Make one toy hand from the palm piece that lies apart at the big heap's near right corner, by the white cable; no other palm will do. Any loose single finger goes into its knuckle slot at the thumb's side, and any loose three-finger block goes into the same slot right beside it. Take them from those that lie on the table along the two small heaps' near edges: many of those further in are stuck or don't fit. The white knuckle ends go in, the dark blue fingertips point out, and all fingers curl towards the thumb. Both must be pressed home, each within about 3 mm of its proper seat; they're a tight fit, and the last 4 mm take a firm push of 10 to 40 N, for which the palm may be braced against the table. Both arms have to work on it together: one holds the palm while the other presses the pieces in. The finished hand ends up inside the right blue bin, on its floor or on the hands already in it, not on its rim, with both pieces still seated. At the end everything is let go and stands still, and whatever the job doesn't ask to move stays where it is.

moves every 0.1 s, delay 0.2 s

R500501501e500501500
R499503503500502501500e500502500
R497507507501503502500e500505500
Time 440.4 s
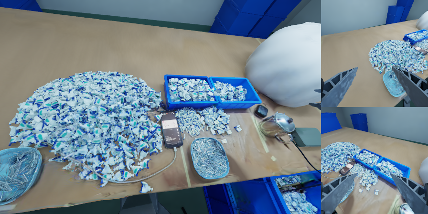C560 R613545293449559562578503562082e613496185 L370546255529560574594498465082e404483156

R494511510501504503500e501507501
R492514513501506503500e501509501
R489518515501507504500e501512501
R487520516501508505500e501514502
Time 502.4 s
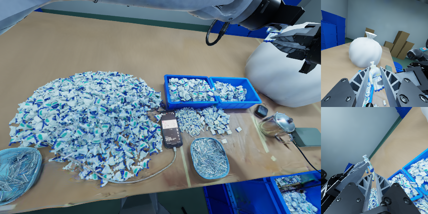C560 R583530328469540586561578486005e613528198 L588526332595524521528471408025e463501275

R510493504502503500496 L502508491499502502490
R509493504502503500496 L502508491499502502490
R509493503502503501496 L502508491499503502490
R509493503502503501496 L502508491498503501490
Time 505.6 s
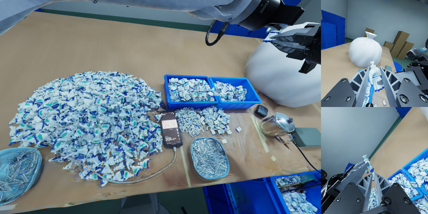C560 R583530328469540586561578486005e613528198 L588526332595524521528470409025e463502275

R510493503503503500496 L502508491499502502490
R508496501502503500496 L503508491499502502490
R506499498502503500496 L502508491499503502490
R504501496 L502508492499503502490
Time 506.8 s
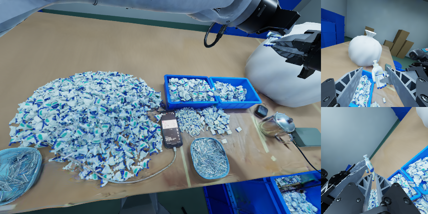C560 R584532326472538588561578485005e611529195 L587528331595526520527470409057e462502275

R500497501 L503500494
R499497501 L500499494
R499497500 L497499493
R500497500 L496498493
R500496501 L496498494
R500496501 L496498495
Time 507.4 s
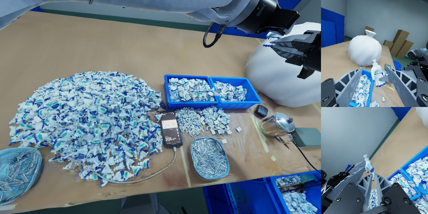C560 R584532326472538588560578485005e611529195 L585528330595526519527470409058e461502275

R500497501 L496498496
R500497501 L496498496
R500497500 L497498496
R500498500 L497498497
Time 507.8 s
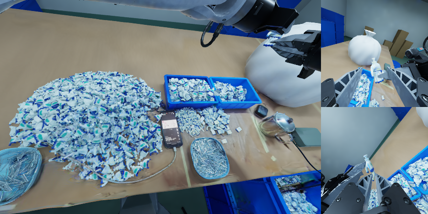C560 R584532327472538588560578486005e611529195 L584527329595526519527470409058e458501275

L497497498
L496497498
L496497499
L496496500
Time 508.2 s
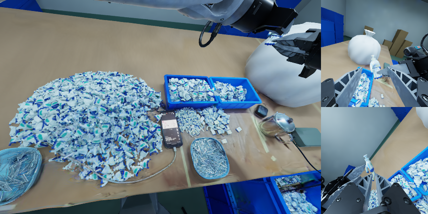C560 R584531327472537588560578486005e611529195 L582527328595526518526469408058e456501275

L495496501
L495496501
L495495501
L496495502
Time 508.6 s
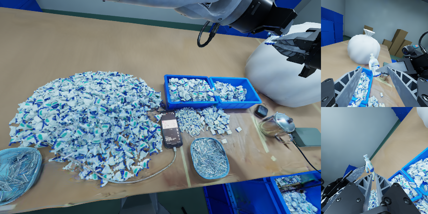C560 R584531327472537588560579486005e611529195 L581527327595526517525469408059e455501275

L497496504
L498496505
L498495504
L498495504
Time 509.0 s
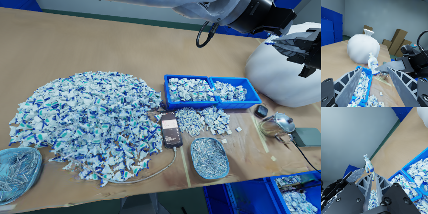C560 R584531327472537588560579486005e611529195 L580527326595526517525469408059e454501275

L498496505
L499497503
L499498502
L499498502
hold
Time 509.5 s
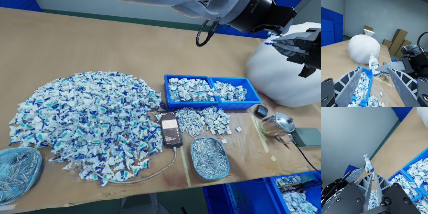C560 R584531327472537588560579486005e611529195 L580527327595526518526469408059e453500275

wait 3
R503503501499500500496e502498501
R509511502495500499496e505493504
R518521504491501498496e509486508
R527530507487503496496e513480512
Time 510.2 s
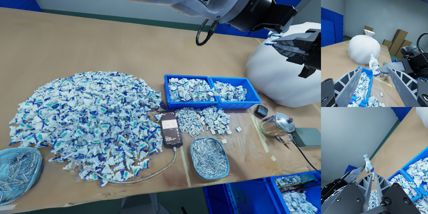C560 R585533327472540587560578484005e612527196 L580526327595526518526469408059e453500275

R535538507483503495496e515475517
R540541506481503494496e516470522
R545543505480504493496e515468527
R546544504479504492496e514467533
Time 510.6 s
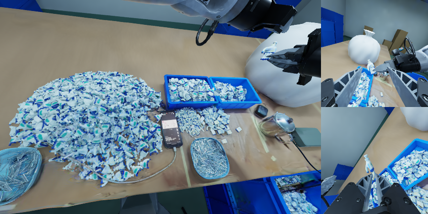C560 R602550329480563575563567461005e618517204 L580526327595526518526469408059e453500275

R546542504478504492496e511467539
R544539504478504492496e507470544
R540535505478504492496e503474548
R534532505479504492496e499478551
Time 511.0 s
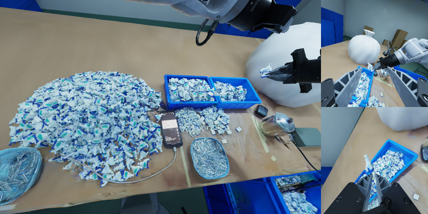C560 R621567330492585552565544438005e621506219 L580526327595526518526469408059e453500275

R528528507481503493496e494483551
R521528505482502494496e490490550
R515527505484502494496e487496547
R508523507486502495496e485499543
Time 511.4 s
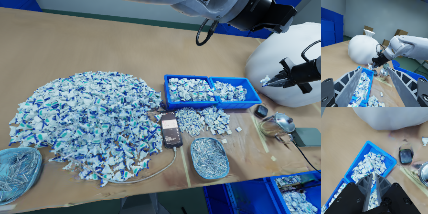C560 R633579331502596528564520426005e619500237 L580526327595526518526469408059e453500275

R503521506488501496496e484503539
R500519505490500497496e485505533
R498516504492501498496e486506526
R497512503494501498496e489505520
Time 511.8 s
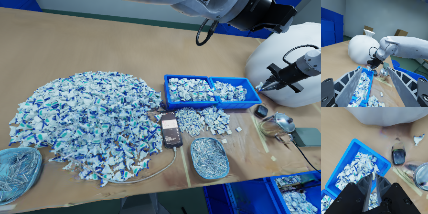C560 R635586333507599513563505423005e615500250 L580526327595526518526469408059e453500275

R496507502496500499496e493504512
R498503502e497502505
R499501501
hold
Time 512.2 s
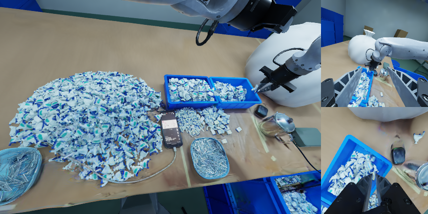C560 R635589333509599507562500422005e611501256 L580526327595526518526469408059e453500275

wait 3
R499506500
R499512500
R500515498
R501516498
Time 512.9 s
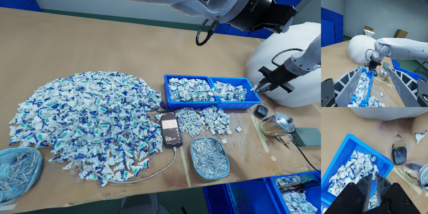C560 R634591334508599507563500422005e611502257 L580526327595526518526469408059e453500275

R501516498
R501515498
R502513498
R502514499
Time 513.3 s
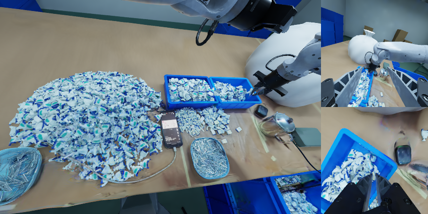C560 R634598333508599507563500422005e610504258 L580526327595526518526469408059e453500275

R501515499e498511502
R501515499e497512501
R500512498
R500510498
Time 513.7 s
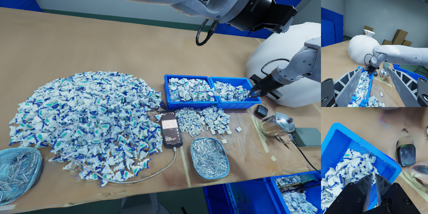C560 R634602333508599507562500422005e609507259 L580526327595526518526469408059e453500275

R499510499
R499509499500501500514
R499508499500500500509
R498504500
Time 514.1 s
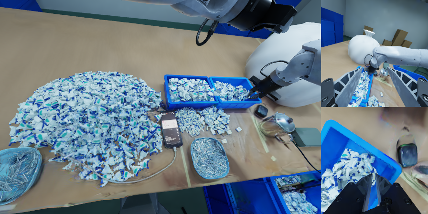C560 R635605333509599507562500421009e608508259 L580526327595526518526469408059e453500275

hold
hold
hold
R501494500
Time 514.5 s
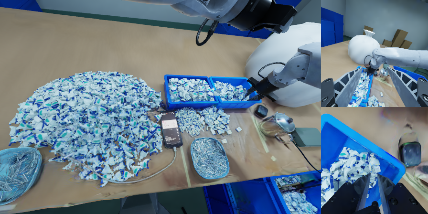C560 R634606333508599507562501422014e608509259 L580526327595526518526469408059e453500275

R500488500
R500485500
R499484501
R500484501
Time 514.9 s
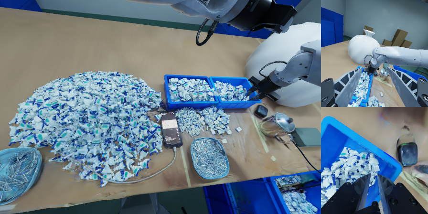C560 R634602332509599507562500422014e609508259 L580526327595526518526469408059e453500275

R500483502
R500483501
R499484501
R499484501
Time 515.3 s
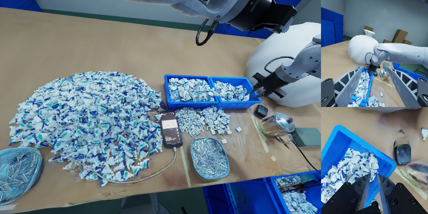C560 R634596332509599507562500422014e611505256 L580526327595526518526469408059e453500275

R499484501
R499490501
R500496501e501504497
Re501505498
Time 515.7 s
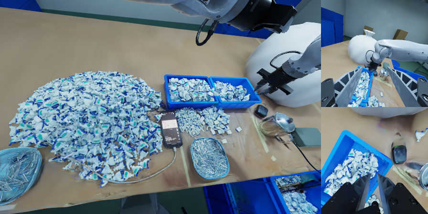C560 R634591332509599507562500422014e612504255 L580526327595526518526469408059e453500275

hold
hold
hold
hold
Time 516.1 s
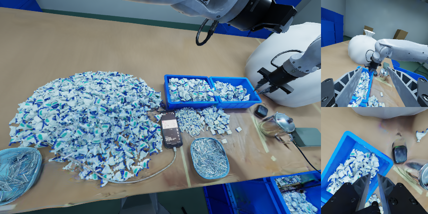C560 R634591332508599507562500422014e612505254 L580526327595526518526469408059e453500275

hold
hold
hold
hold
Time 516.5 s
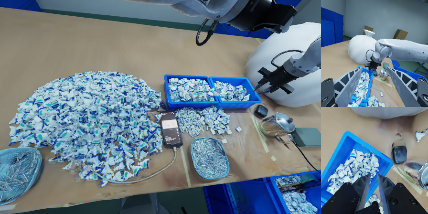C560 R634591332508599507562501422014e612505254 L580526327595526518526469408059e453500275

hold
hold
hold
hold
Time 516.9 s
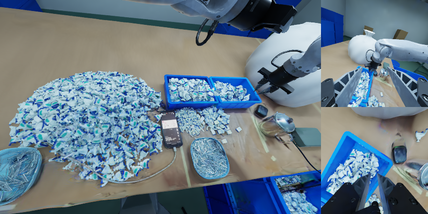C560 R634591332508599507562501422014e612505254 L580526327595526518526469408059e453500275

hold
hold
hold
hold
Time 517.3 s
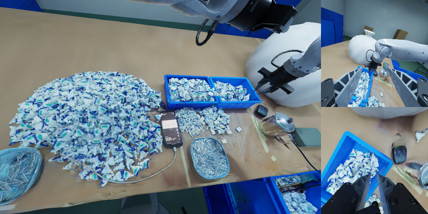C560 R634591332508599507562501422014e612505254 L580526327595526518526469408059e453500275

hold
hold
hold
hold
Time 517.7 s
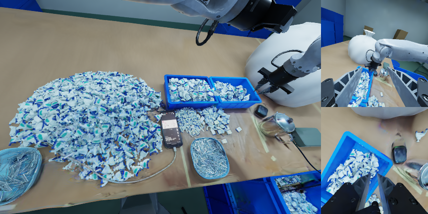C560 R634591332508599507562501422014e612505254 L580526327595526518526469408059e453500275

done
